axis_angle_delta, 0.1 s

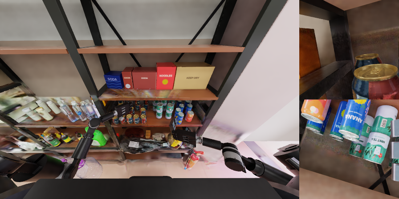R 478 -276 121, 89 -46 -1, -43 -83 -37, 73, tips -111 -56 137, -129 -137 140, -105 -157 138, -80 -175 130. L 686 307 161, 64 76 -12, 71 -52 47, 91, tips -110 50 140, -141 152 137, -118 174 135, -91 191 127. Base. Camera 37 1 720, 81 0 -58, 0 -100 -1

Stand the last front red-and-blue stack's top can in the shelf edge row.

right position: 0.0 0.0 0.0; gripper: 7.2; thumb: 0.0 0.0 0.0; index: 0.0 0.0 0.0; middle: 0.0 0.0 0.0; ring: 0.0 0.0 0.0
left position: 0.4 0.1 -0.1; rotation: 0.10 0.01 -0.99 0.3; gripper: 7.4; thumb: 0.0 0.4 -0.2; index: 1.1 -1.3 0.1; middle: 1.1 -1.4 0.2; ring: 1.0 -1.4 0.1
base: 0.0 0.0 0.0
